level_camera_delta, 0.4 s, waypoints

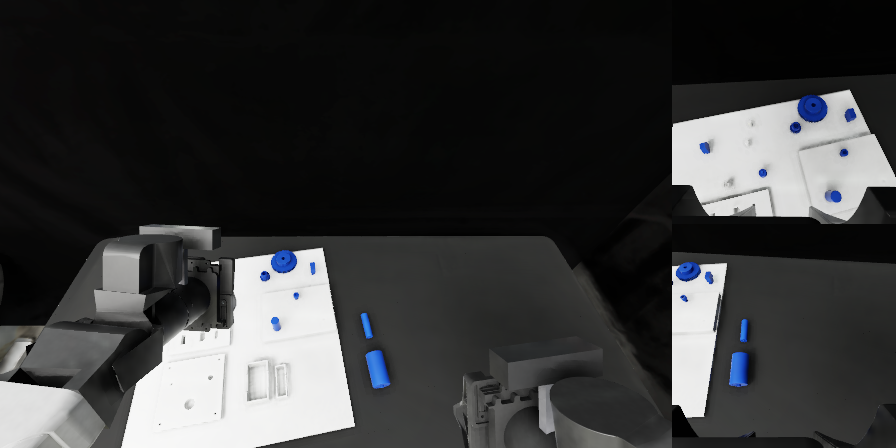R 193 449 65, -11 71 70, 99 2 14, 49. L -188 465 219, 5 69 72, 100 -1 -6, 48. Camera 621, 1 76 65, 100 -2 0

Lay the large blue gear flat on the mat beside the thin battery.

R526507477497496498499 L531533565502502500501
